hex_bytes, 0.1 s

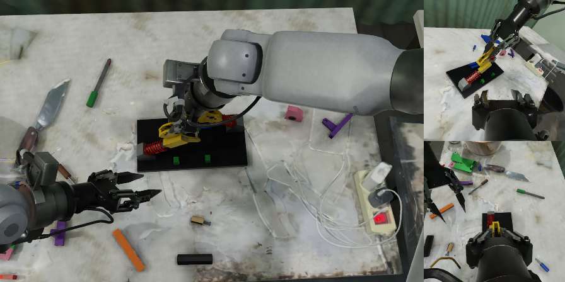R -86 858 354, -42 91 0, -5 -2 100, 18. L -129 864 235, 71 62 33, 66 -42 -62, 61. Camera 996, 0 94 35, 100 0 0

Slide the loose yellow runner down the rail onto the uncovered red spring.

800800800800800800FFF8008008008008008004AF
